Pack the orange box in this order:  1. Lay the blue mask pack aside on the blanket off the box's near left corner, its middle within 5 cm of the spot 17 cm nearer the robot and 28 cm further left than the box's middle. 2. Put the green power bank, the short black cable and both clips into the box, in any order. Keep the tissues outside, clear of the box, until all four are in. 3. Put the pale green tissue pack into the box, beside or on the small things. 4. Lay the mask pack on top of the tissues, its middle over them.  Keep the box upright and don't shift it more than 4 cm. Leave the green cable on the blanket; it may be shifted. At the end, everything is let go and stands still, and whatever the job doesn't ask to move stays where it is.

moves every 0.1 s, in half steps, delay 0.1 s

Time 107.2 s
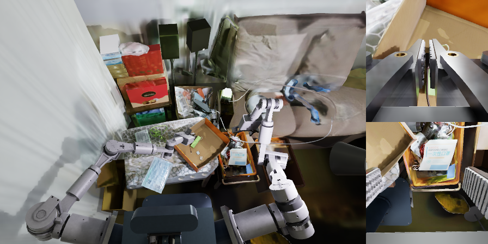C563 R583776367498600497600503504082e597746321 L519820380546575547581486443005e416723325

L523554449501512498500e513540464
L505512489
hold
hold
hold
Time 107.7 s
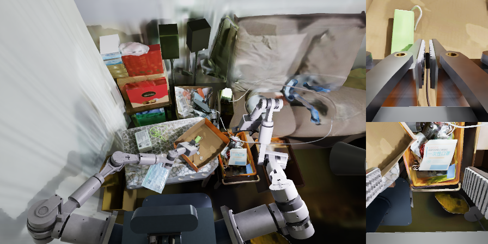C563 R583776367498600497600503504082e597746321 L522828373549575545578486439005e419732318

hold
L500500500500500500514
L500500500500500500511
L500500500500500500509
hold
hold
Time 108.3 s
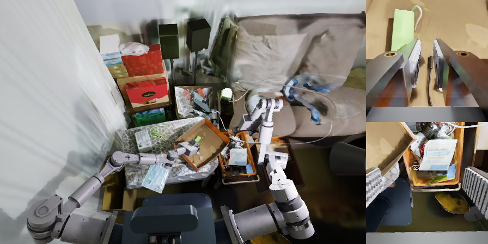C563 R583776367498600497600503504082e597746321 L522828373549575545578486439014e419732318

hold
L498494499
L498488499
L501486498
L500484500
L500490500
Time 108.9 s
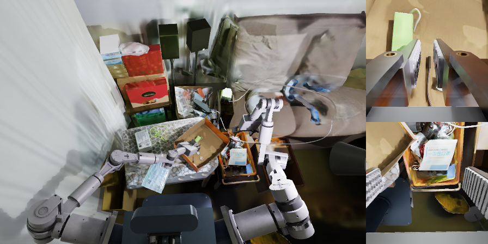C563 R583776367498600497600503504082e597746321 L522825373549575545578486439014e418731319

hold
hold
hold
L500498500e500500500
L501492503500498500500e498504499
L502484505503496499500e497508497
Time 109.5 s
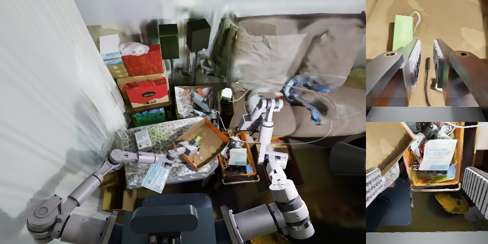C563 R583776367498600497600503504082e597746321 L522823374548575545578486440014e417731319

L503472508501492498500e493510495
L497466512501490498500e490514492
L490460518501488498500e487518490
L483454525501486498500e485520489
L473450532501482498500e484524487
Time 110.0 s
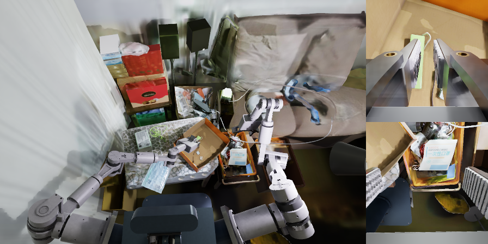C563 R583776367498600497600503504082e597746321 L519814379544573552584487448014e414735317

L458450539498478499500e483526484
L438452545497474501500e481528483
L420458547495472502500e480530481
L402464548493470501500e479532478
L380476543490468504500e478532476
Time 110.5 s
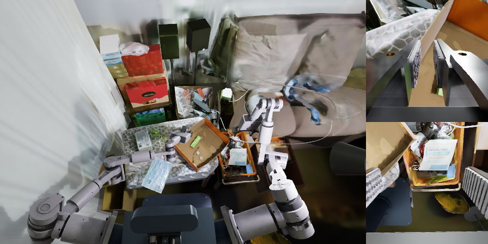C563 R583776367498600497600503504082e597746321 L500801392528575559595488470014e410742313

L363488536487468505500e478532474
L350498526482466506500e479532472
L342510510480464507500e484530472
L339522496479466509500e484530472
L341530481475468507500e484528472
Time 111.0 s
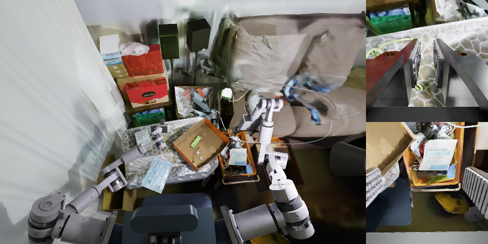C563 R583776367498600497600503504082e597746321 L459802397504586551600494502014e405750306

L350534465474470504500e486526472
L363536455474472504500e487524473
L378536449476474505500e490520476
L400532449479478504500e492516477
L422526454482484501500e494514482
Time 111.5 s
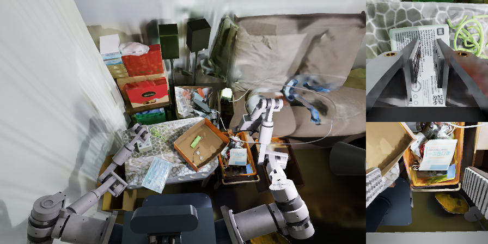C563 R583776367498600497600503504082e597746321 L424811385488595530596503528014e401756299

L446518464487490501500e495510487
L470510479493494501500e497506492
L488504493e499502497
hold
hold
